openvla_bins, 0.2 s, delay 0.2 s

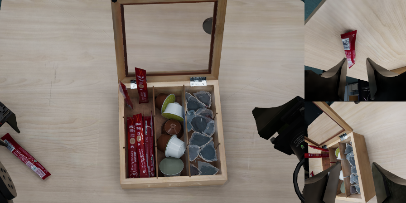R 232 30 915, -22 -65 73, 77 34 54, 55. L -325 75 1037, 13 38 92, 65 -73 21, 35. Camera 1058, 0 -32 -95

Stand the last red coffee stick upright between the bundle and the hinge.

128 128 128 128 128 128 165 126 129 130 126 129 126 103
